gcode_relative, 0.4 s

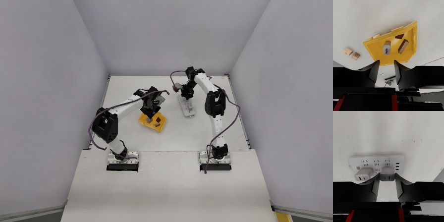R 456 -143 87, -3 37 -93, 98 21 5, 48. L 270 144 120, 23 -8 -97, -67 -74 -9, 49. Camera -184 18 974, 49 0 -87, 0 -100 0

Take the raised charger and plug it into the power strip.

T1 G91 G1 X1.5 Y-0.2 Z-2.2 A0.0 B-0.3 C0.6 S3.4
T2 G91 G1 X7.8 Y-7.7 Z-18.3 A0.5 B0.0 C-1.0 S49.4
